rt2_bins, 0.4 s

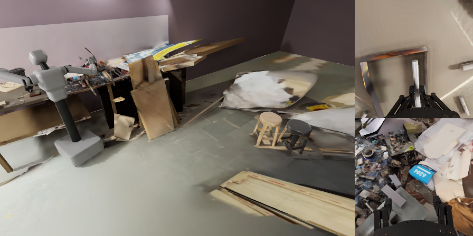R 359 -543 144, 72 40 -57, 48 -88 -1, 72. L 359 163 40, 0 2 -100, 35 94 2, 8. Camera -2399 723 1097, 49 -66 -57, -80 -60 0

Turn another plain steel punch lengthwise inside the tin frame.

0 128 128 128 128 128 128 0 127 129 114 128 128 128 255
